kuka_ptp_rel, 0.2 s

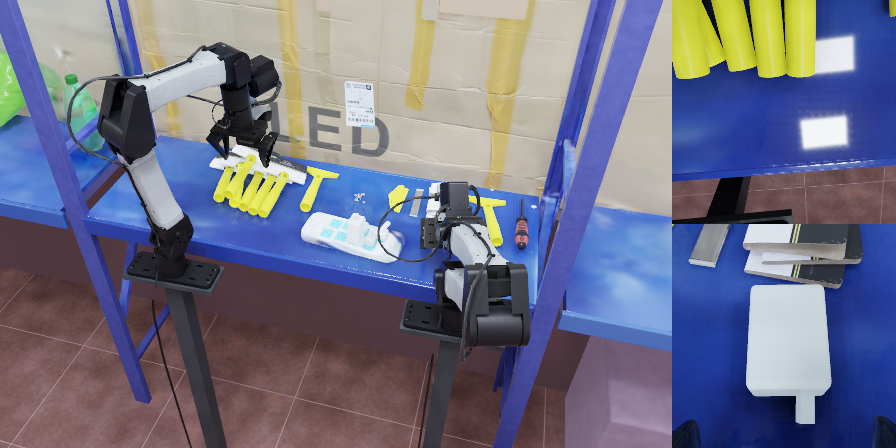R joints 15 29 9 -23 2 2, 211 -260 50, 72 15 -68, 21 -98 0, 69. L joints -29 80 78 -84 -2 -24, 210 198 185, 8 -1 -100, -9 -100 0, 98. Camera -869 -285 979, 74 19 -65, 24 -97 0

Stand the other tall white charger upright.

R: PTP_REL {A1 -0.15, A2 0.78, A3 0.15, A4 0.08, A5 -0.09, A6 -0.07}
R: GRIP(67.9)
L: PTP_REL {A1 2.95, A2 -0.75, A3 -0.46, A4 0.11, A5 0.21, A6 3.08}
L: GRIP(98.2)
